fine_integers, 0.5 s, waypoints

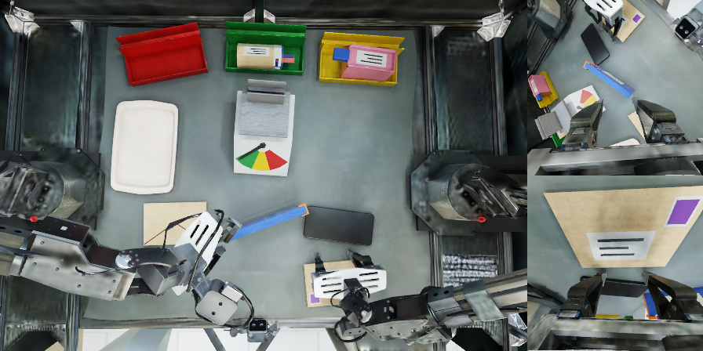R -152 -181 14, 27 4 -96, -9 100 1, 66. L -90 55 150, 5 -51 -86, -77 53 -36, 57. Camera -10 -1 705, 7 -2 -100, 0 -100 2
-15225,-18149,1377,-1325,28624,389,6582,-8960,5528,15027,12426,-25811,7424,5730

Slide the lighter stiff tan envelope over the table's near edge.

-15026,-18413,777,-1204,28616,252,6572,-8239,9009,13405,9128,-29115,5332,6182
